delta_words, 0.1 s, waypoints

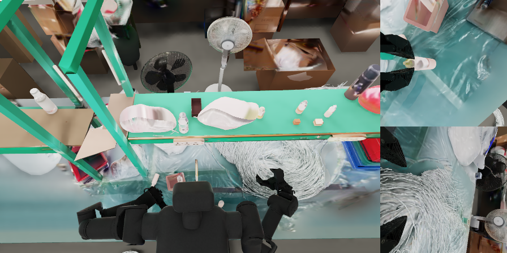R 441 1360 489, -28 59 76, 93 -2 36, 95. L -264 1425 335, -17 97 17, -76 -2 -64, 19. Camera 1591, -2 85 53, 100 2 0

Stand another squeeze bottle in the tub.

L right 90 up 60 away 90 tipaway 1 cw 27 tipright 1 close 19
